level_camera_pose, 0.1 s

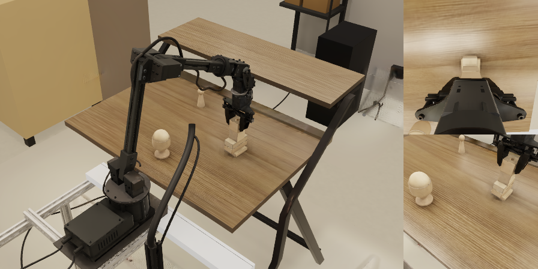R 92 702 991, 1 100 1, 70 0 -71, 33. Camera 792, 0 60 80, 100 0 0
R523675498501600501570500429033

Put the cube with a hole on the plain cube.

R523675498501600501570500429046
